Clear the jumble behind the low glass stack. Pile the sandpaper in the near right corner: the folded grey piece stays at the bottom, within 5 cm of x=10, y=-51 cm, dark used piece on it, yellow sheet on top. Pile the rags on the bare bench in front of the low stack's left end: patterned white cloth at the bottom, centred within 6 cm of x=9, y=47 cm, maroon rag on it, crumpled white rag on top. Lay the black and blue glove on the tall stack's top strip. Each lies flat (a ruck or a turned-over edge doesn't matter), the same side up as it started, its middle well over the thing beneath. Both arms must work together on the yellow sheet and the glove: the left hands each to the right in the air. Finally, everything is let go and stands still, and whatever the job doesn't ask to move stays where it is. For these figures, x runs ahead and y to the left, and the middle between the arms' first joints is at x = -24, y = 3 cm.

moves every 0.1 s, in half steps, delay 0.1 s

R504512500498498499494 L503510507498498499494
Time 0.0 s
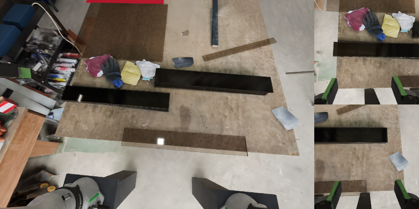C569 R606573286505587549600499490091e577531138 L412574302506587548600496495091e418530152

R511524502496496500494 L508522514496496500494
R519540504494494499491 L513536524496496500491
R524546507494494499500 L516540531496494500500
R525554505491494499492 L517546534494494499493
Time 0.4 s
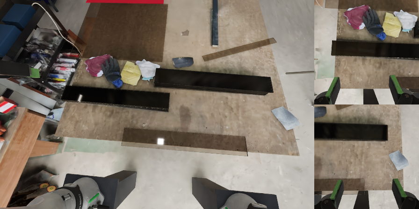C569 R609580286504589545600499494081e578528140 L414580306505589545600496498081e418525158

R527558505491492499500 L520550537491492499500
R531560507492492498493 L523552539491492499493
R531562507492492498500 L521550538491492499500
R529562506491492499493 L520550537491492499493
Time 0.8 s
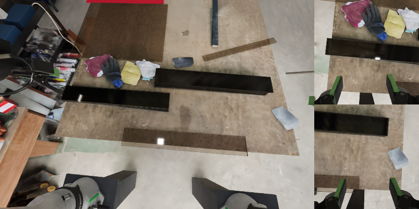C569 R614593287502592539600497500073e581522147 L418591313503592539600495504074e419516170

R529560506491490499500 L519550539491492499500
R528560508491490499493 L520552540491492499493
R526560507491492499495 L520552537492492498500
R528560508492492498493 L520550537492492498493
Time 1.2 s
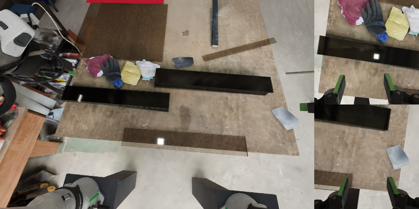C569 R620606287500595533600497507065e584516157 L422602320502594533599495510066e420508185

R528560508492492498500 L519550539493492500500
R528560508491492499493 L519550539493492500493
R528560508489490498500 L519552539491492499500
R530558509489490498493 L517552538491492499493
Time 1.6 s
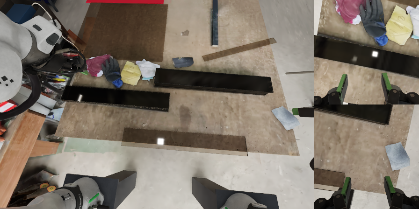C569 R625617288500596527599497512059e588510168 L426612327501596528599495516060e421505200

R527560509491492499500 L517552541491492499500
R528560508491492499493 L519552539493492500493
R528560508491492499500 L517552538491494499500
R527560509491492499493 L517550538491494499493
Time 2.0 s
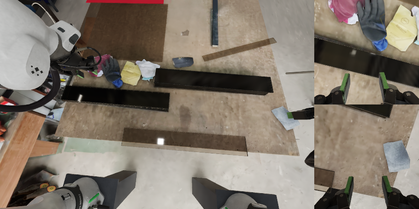C569 R631630289499598519598497519052e592506183 L429624334500598522598495521052e422504217

R527560509491492499500 L519552539491492499500
R527560509491490499493 L519552539493492500492
R527560509492490498500 L520552537493492500500
R528560508491492499495 L519552539491492499500
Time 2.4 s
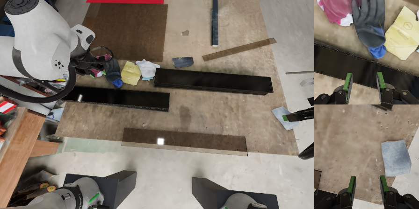C569 R637644290499599512596498526042e595505204 L434636342500599515596496528042e422507236

R528562508491492499500 L520552540491492499500
R533556511491492499500 L520550540490492501500
R536556510492492498500 L519550539490492501500
R533548508493492500500 L519546539491494499500
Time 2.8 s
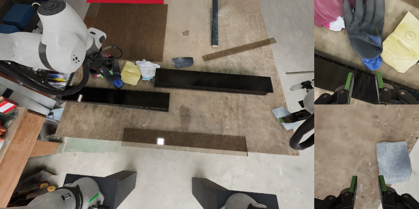C569 R643656291500600504595499532041e594508223 L438647350499600508594498534042e422513250

R527536509496494500500 L518542536493494500500
R519522507496496500500 L512530526496494500500
R513516505 L509520520496496500500
R510514503497498501500 L506518517
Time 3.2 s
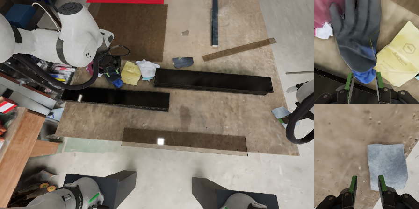C569 R648662292500600501594500535041e594512234 L441654355500600504593499537042e423519260

R512512503 L509518517496498500500
R508510502497498501500 L508518514
R505506503 L505508508497498501500
R503504502 L502506508
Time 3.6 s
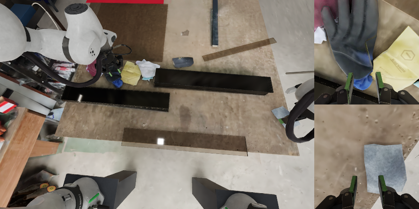C569 R649664292500600500593500536041e594514236 L442657358500600502592499538042e423522264

L505508508497498501500
L505512510
L504514509497498501500
L502508508
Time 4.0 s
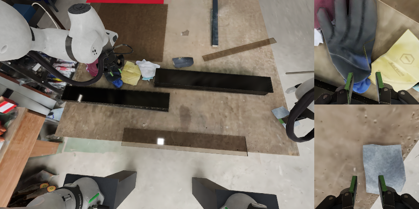C569 R650664292500600500593500536041e594514237 L443659360500600500592500540042e423524266

L502504504
hold
hold
hold
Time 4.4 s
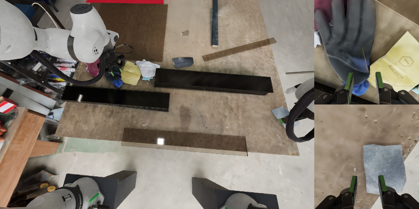C569 R650664293500600500593500536041e594514237 L443660360500600500592500540042e424525267

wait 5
R499502502 L499502506
R496506502 L498506511500498500500
R498504503 L498506511
R499504502 L499506509
R501504503 L500504512
R499504502 L499504509
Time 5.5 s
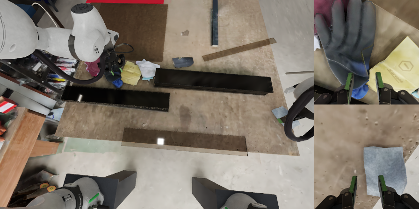C569 R649665293500600499593501536041e594515238 L443661362500600500591500541042e424526268

R499506502 L501508503
R500508500 L500508500
R500510500 L500510500
R502510501 L499510502
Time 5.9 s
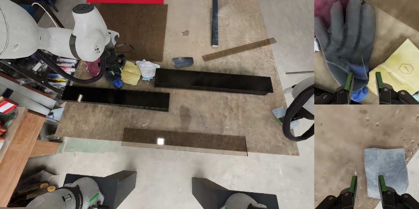C569 R649667293500600499593501536041e594515239 L443662363500600500591501541042e424527269

R501508503 L502510501
R502508501 L501510503
R501508498 L501510503
R500508500 L499510502
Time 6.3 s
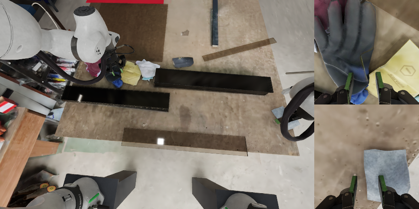C569 R649669293500600499593501536041e595516241 L443664363500600500591500541042e424528270

R500510500 L500510500
R502510501 L500512500
R502510501 L500516500
R500500500 L500500500
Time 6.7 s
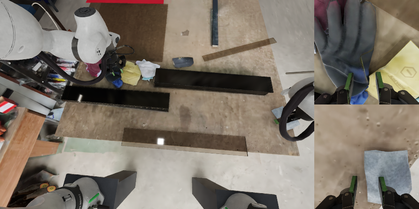C569 R649669293499600500593501536041e595517242 L443665363500600500591500541042e424528271

L500500500
R500498500
hold
hold
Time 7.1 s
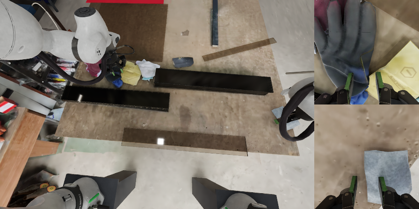C569 R649669293500600500593501537041e595517242 L443665363500600500591500541042e424528271

R498502499
R498506499
R499510497
R499514497
R500500500 L500500500
hold
R500498500
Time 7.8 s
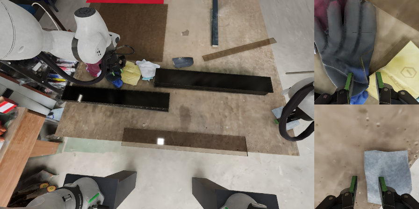C569 R649669293500600500593500536041e595517242 L443665363500600500591500541042e424528271

hold
R498498499500500500460 L500498500500500500460
R498498499500500500460 L500498500500500500460
R498498499500500500462 L500498500500500500461
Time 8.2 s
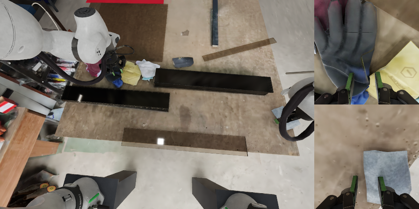C569 R649669294500600500593500536029e595517241 L442664363500600500591500541030e424528270

R496500495499500502471 L503500499500500500471
R496502495499500502480 L501500498500500500481
R504502498501500498490 L498500499500500500491
R501498494501500498492 L497478501500500500492
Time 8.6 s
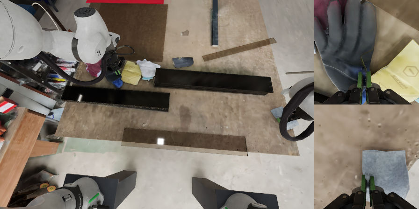C569 R649669293499600500593501536009e595516241 L443665363500600500591500540009e424528270

R495494490500500500492 L497460501500500500492
R485494479499500502492 L495436497
R479494473 L494428494
R481494477 L494438494
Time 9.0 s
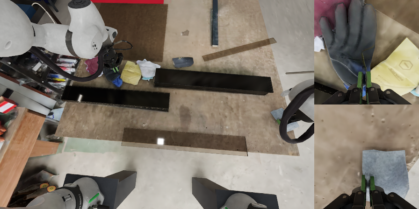C569 R647669291499600500593501536009e595515239 L442656363500600500591500541009e424524266

R481496477 L490440494
R478496475 L491438492
R475496471 L486430492
R478496475 L489426491
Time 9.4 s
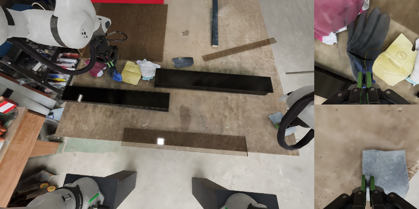C569 R642668285499600500593501537009e594513235 L439641362500600500591500541009e423518259

R483496478 L491434492
R487498483 L492442493
R488496488 L495460497
R492496493 L498468499
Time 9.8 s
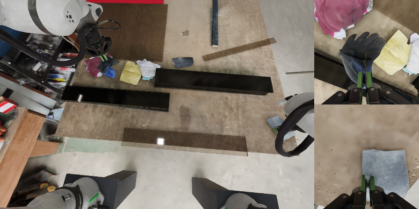C569 R640668281499600500593501536009e594511232 L437629360500600500591500541009e422514253

R495496497 L500472500
R497498498 L499468497
R497498498 L499472497
R497498498 L500480500
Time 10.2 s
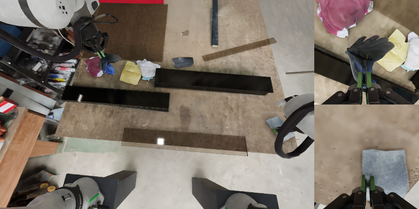C569 R639668280499600500593501536009e594511231 L436624360500600500591500541009e422513251

R497498498 L500482500
R497496498 L500482500
R496496500 L499480497
R496496500 L500482500
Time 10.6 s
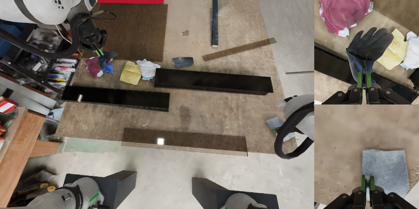C569 R639668280499600500593501536009e594511231 L436622360500600500591500541009e422513249

L500488500
L500494500
L501496498
L503496499
